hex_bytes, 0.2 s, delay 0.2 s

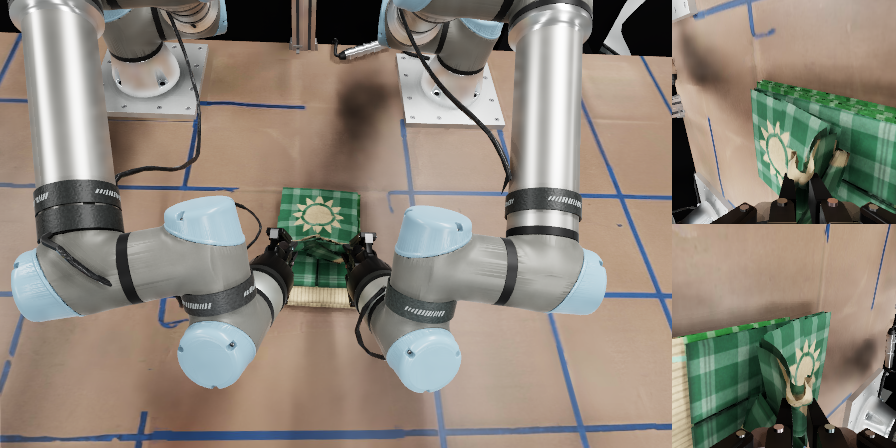R -31 691 346, 21 65 73, -6 -74 67, 12. L 71 694 346, -20 65 74, -6 74 -67, 12. Camera 810, 6 86 50, 100 -7 0

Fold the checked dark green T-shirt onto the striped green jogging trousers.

80E77881C7EB7FF802FFF80B88D81781B8027FCFFF
